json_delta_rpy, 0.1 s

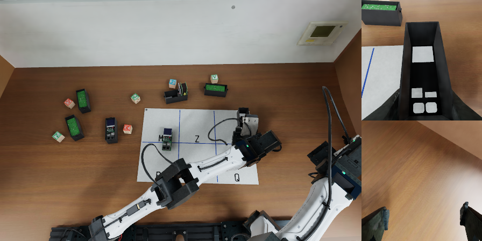R 189 -486 211, 40 -52 -76, -81 -59 -3, 80. L 368 -272 70, 80 -10 -59, -10 -99 3, 40. Camera -6 -3 899, 45 -2 -89, -3 -100 0

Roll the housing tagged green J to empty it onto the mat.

{"right": {"grip": 0.84}, "left": {"position": {"x": -0.1, "y": -0.1, "z": -0.4}, "rotation": {"roll": -0.1, "pitch": -0.1, "yaw": 0.0}, "grip": 0.28}}
